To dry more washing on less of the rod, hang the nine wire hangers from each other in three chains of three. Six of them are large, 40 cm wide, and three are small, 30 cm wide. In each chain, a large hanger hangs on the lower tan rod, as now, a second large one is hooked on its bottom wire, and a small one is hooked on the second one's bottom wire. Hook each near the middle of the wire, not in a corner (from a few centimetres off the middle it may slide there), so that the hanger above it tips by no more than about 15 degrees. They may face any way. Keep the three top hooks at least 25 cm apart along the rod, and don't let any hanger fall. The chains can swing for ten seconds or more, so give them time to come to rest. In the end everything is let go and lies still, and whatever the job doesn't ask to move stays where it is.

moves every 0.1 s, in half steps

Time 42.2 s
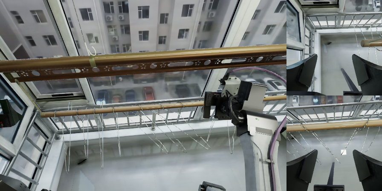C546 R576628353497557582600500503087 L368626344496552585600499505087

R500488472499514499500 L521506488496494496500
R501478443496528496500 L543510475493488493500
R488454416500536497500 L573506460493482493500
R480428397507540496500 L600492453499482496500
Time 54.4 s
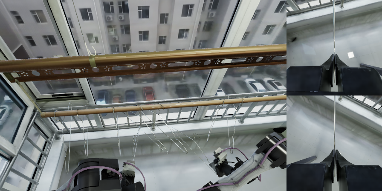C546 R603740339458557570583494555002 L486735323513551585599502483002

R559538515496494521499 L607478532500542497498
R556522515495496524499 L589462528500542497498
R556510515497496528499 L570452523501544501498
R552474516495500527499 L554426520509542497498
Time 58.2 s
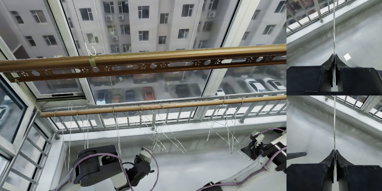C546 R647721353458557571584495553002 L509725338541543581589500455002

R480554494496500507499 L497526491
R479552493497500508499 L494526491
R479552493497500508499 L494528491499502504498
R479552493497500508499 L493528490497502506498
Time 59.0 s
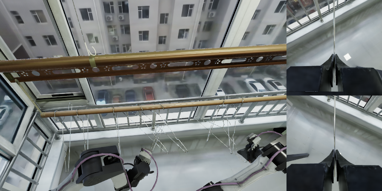C546 R644727352456556570585499553002 L508727338541543581589501455002

R501504499 L497508497
R500504497 L497508497
R500504497 L497508497
R500504497 L497508497
R500504497 L497508497
R499504499 L497508497
R499504499 L497506497
R499504499 L497506497
R499504499 L497506497
R499504499 L497506497
R499504499499500499540 L497506497500500503540
R500502497499500499540 L497506497500500503540
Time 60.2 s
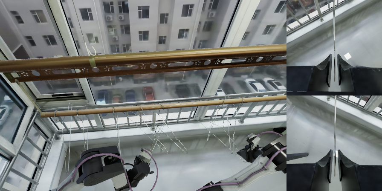C546 R644729352457557570584499554026 L507729337540545580589502454026

R500498500500500500540 L500500500500500500540
R501492504501500501514 L508486503501500496513
R503490506503502500508 L510482504503500494507
R501490504 L510482504503500494500
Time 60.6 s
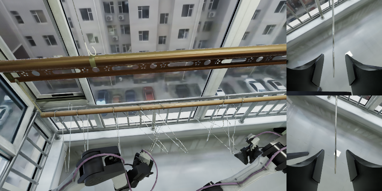C546 R644729351457558569584499554053 L507730337539546579589503454053

R501490504 L510482504503500494500
R501490504 L510482504503500494500
R510466487503498500500 L496468490503496494500
R519440473504496499500 L480452474503492497500
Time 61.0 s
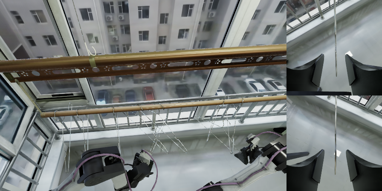C546 R644729351456558569584500554053 L506729336540546579588503453053

R523422461503502503500 L458438457503486497500
R527412451500510506500 L441434451503480500500
R530394454503524503500 L416432445506466503500
R537376466506534494500 L392428441507456507500
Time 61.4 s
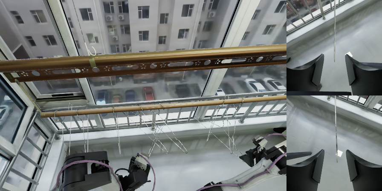C546 R647721345459557571587502549053 L501718326537545582590503457053

R513358476506548494500 L376422445508454509500
R500354486509558494500 L365420456508454509500
R482354490507562496500 L352424471505460514500
R476354493507564496500 L343430480503466520500
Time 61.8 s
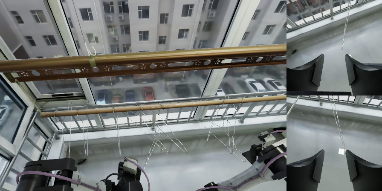C546 R640702340477558578597504525053 L488702318526543587596502471053

R470350493510562496500 L336426487500470520500
R466346494513560496500 L335420491501472518500
R467364498516556493500 L347420498501474516500
R466382505517554492500 L363424503503476514500
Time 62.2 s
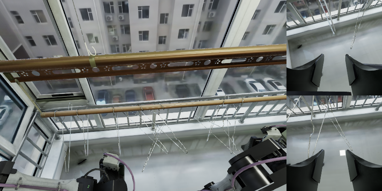C546 R630680338500554584600504498053 L472685316519543588598498480053

R469412511513548493500 L366436508504474518500
R477428517509546492500 L368438514505468517500
R471428531516548487500 L374432523508462514500
R459424541521552485500 L379424525513456510500
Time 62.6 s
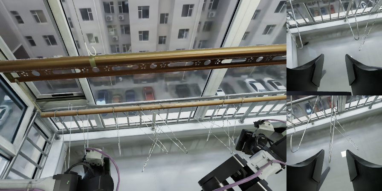C546 R618672341514551585598505481053 L457674317509544589600498491053

R454422545529552481500 L388428528514458511500
R464416546534552478500 L394432531513460513500
R485426539534548478500 L403454538511464511500
R495432535533546479500 L417470544510468507500
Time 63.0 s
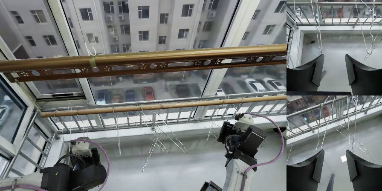C546 R602668349525544586596502471053 L446666322492541591600498509053

R510438533531542481500 L436484540508476509500
R512438533531540481500 L452496533507484510500
R517436534531538481500 L467506526506492509500
R515432536534534481500 L476510524504494507500
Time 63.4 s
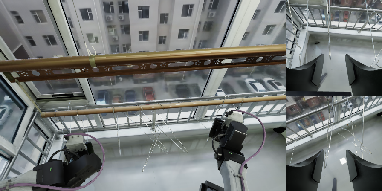C546 R596667354533539586593500464053 L439665327484539591598499518053

R518430538536532482500 L483510522503496506500
R517432540536530482500 L488512522
R518438541534528483500 L488516522
R516440543534524486500 L490516521
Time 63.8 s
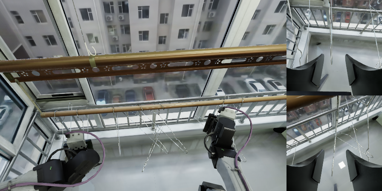C546 R593667360539534585591497459053 L437667330482539590598501519053

R522444540533522488500 L491514520
R525440540534518489500 L494514520
R526442541534514489500 L493516521
R526444541533510490500 L493518521
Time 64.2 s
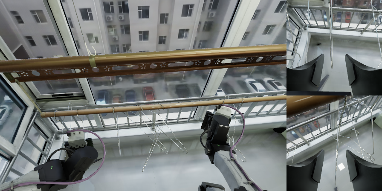C546 R594668365542532585590496457053 L436669333482539590598502519053

R528448543530508490500 L494518523
R529448544530508490500 L494516523
R533450546528508492500 L495518524
R535448547530508490500 L494520523
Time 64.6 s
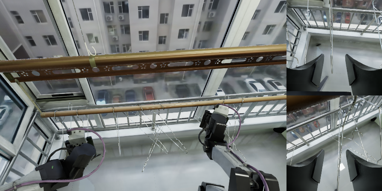C546 R595673369542532585590496456053 L435671336482538591598501519053

R538456541526508492500 L490520521501496501500
R538462536524510493500 L486518517501494501500
R531450529524508493500 L489514511501494501500
R525436526527508493500 L490510507
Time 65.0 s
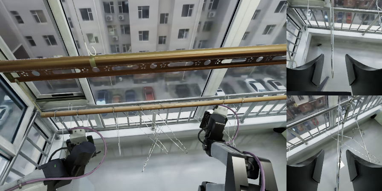C546 R597678371543535583589496455053 L435673338480538590598502520053

R524426524528506492500 L493508504
R524426524528506492500 L491508503
R522428523528506492500 L491510503
R522428523527506490500 L491510503
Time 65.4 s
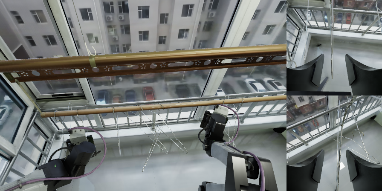C546 R597677372544533584589496455053 L434673338480538590598502521053

R520434520526506492500 L493508501
R515444519521504493500 L496504501
R511458511514504495500
R507474504509504497500
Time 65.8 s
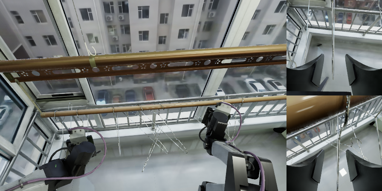C546 R599670374545524586589499454053 L434674338479538590598502522053

R504486499
R503494497
R501498496
hold
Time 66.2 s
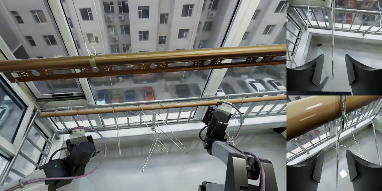C546 R599669374547523585588499452053 L434674338479538590598502522053

hold
R499504499
R499504499
R499506499
R499504499
R499504499
R501504499
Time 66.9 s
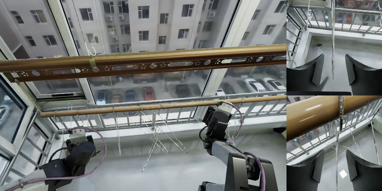C546 R600669374547523585588499452053 L434674338479538590598502522053

R501504499499498499460 L499500499500500500460
R499504499499498499460 L499500499500500500460
R497504500499498499462 L500500500500500500462
R497504500499498499485 L500498500500500500486
